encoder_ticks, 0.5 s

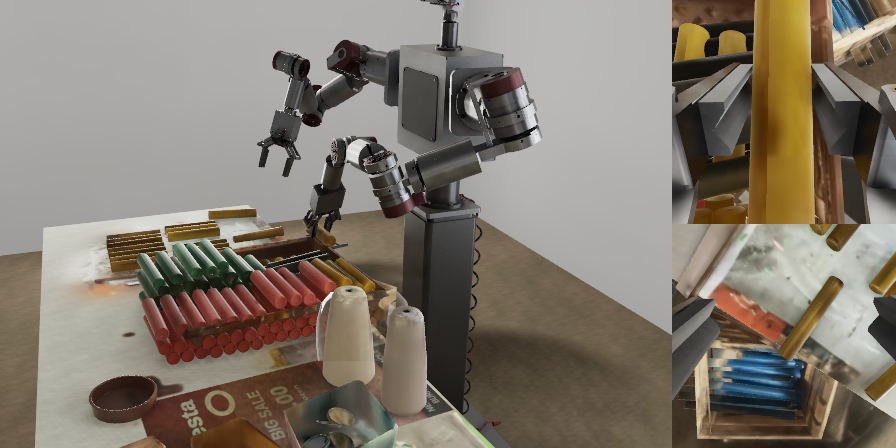R joints 113 -38 -70 -125 67 129 -4, 310 -473 256, 31 2 -95, 63 -76 19, 82. L joints 21 100 0 -70 -68 48 -13, 264 -135 168, -4 -56 -83, -99 -8 10, 33. Camera 894 1739 911, -32 -88 -34, -94 34 0
3332,1616,1257,631,2806,3516,2002,82,2283,3186,2046,1255,1278,2594,1897,33

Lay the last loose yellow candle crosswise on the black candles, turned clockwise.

3332,1616,1257,631,2806,3516,2002,82,2302,3193,2059,1283,1277,2570,1916,22
